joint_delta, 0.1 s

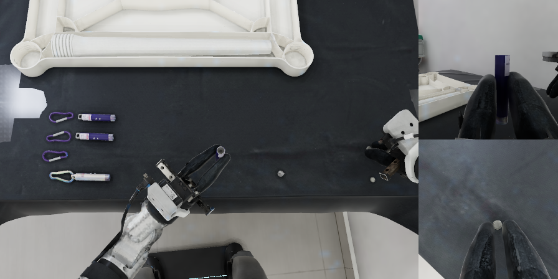R joints -46 -84 62 37 64 2 48, 282 -345 39, 46 33 -82, 58 -81 0, 8. L joints -30 17 -41 21 -28 -43 -17, 277 -49 134, 55 -76 35, -81 -59 1, 12. Camera 149 -8 719, 26 -5 -96, -11 -99 3

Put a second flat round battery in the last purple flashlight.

R500469499423505522476497 L500500500500500500500488
